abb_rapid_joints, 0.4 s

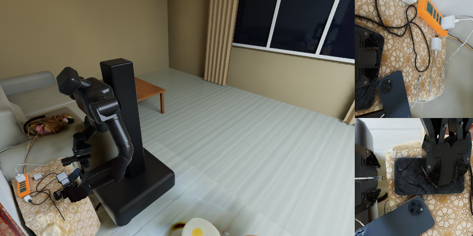R joints 12 -2 41 -110 -64 47 -83, 201 40 25, 26 -2 -97, -6 -100 1, 7. L joints -6 35 -38 -87 4 -2 -46, 331 33 27, 13 -83 -54, -99 -14 -2, 0. Camera 359 1141 1065, -60 -61 -52, -72 70 0
T_ROB_R: MoveAbsJ [11.8,-1.6,41.3,-110.2,-64.5,46.8,-82.6], vmax, fine, tool0;
T_ROB_R: g_MoveTo 6.8;
T_ROB_L: MoveAbsJ [-5.7,35.1,-38.4,-86.6,4.3,-1.8,-45.6], vmax, fine, tool0;
T_ROB_L: g_MoveTo 0.0;

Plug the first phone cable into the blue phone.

T_ROB_R: MoveAbsJ [8.1,-3.5,43.9,-107.4,-67.5,42.1,-82.6], vmax, fine, tool0;
T_ROB_R: g_MoveTo 0.0;
T_ROB_L: MoveAbsJ [-5.4,35.1,-39.0,-85.1,3.6,-1.8,-45.5], vmax, fine, tool0;
